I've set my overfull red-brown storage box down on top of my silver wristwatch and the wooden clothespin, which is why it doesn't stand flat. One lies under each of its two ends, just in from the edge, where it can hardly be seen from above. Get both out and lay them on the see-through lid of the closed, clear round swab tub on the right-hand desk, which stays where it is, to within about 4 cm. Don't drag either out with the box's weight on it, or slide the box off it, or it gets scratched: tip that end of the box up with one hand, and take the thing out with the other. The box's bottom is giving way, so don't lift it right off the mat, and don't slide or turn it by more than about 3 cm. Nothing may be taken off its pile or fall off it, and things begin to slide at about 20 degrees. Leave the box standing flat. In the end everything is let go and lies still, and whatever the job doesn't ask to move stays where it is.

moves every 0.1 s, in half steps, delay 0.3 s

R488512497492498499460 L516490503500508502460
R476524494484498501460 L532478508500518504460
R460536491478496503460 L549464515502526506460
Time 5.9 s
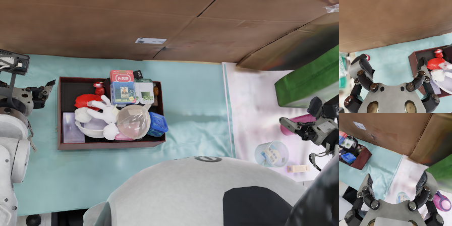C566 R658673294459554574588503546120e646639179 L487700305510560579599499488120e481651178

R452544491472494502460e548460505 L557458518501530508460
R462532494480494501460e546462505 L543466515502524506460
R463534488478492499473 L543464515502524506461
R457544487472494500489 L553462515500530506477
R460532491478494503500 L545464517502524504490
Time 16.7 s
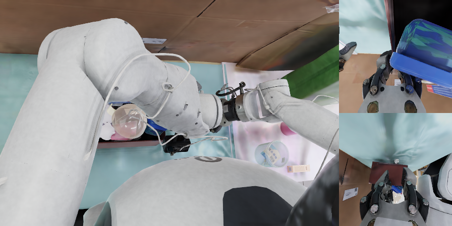C566 R603720287451587492515500401035e677618247 L577713298507596526401509492003e511603284

L486468499501500488498
L488474499501500490498
L490476499499500492498
L492482499498500494498
L496488500
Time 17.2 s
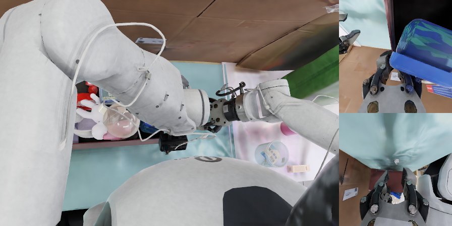C566 R603720287451587492515500401035e677618247 L574705298517595527403520491003e501597287

L498494498
L500496498
L500496498
L502498498
L502498498
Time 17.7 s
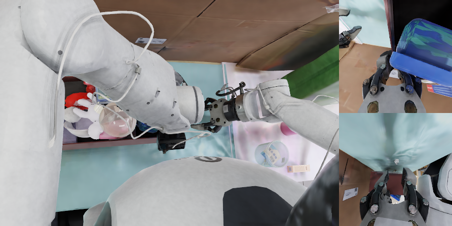C566 R603720287451587492515500401035e677618247 L572703298520594527403523491003e497595288

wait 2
R484516497500502502511
R466532494500502504511
R455546485498500506507
R453550487498502506500
R453550487498502506500
R455542487
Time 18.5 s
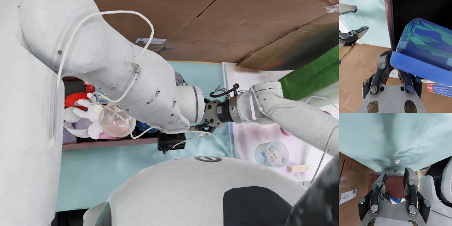C566 R597725286448585493514500401045e675622249 L572703298520594527403523491003e497595288

R461534489500500502500
R466526494
R474520494500500502500
R484512497
R488510497
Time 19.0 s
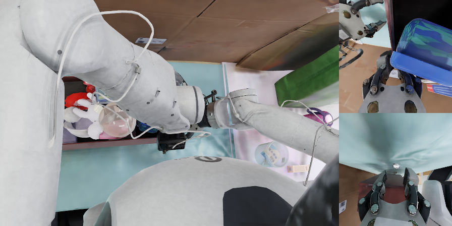C566 R586735284445584493513500401046e669631253 L572703298520594527403523491003e497595288

R488510499
R486508497
R490506497
R492506499
R494506500
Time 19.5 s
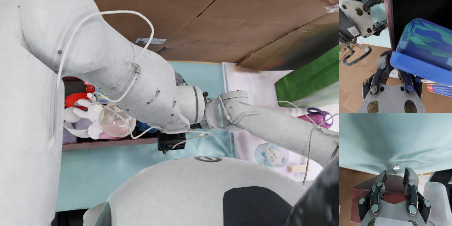C566 R582737283445583493513500401046e666634254 L572703298520594527403523491003e497595288

R494504500e496512494
R492504497e497512492
R494504500
hold
R502502504
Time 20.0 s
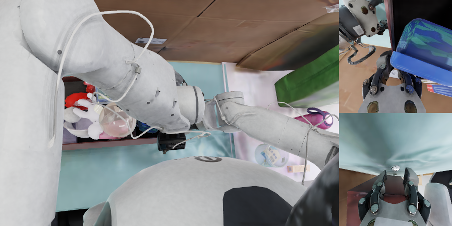C566 R579738283445583493513500401046e665636254 L572703298520594527403523491003e497595288

R502500504
R502500504
hold
hold
hold
hold
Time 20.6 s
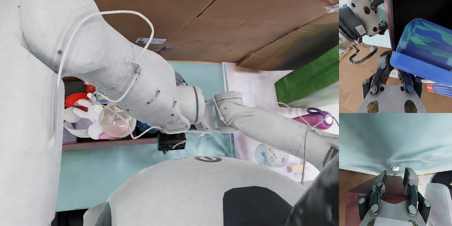C566 R579738283445583493513500401046e665637254 L572703298520594527403523491003e497595288

R496502500
R492502499
R490502497
R492502497
R490502497
R490502499
R488504497
R490504497
R490504497
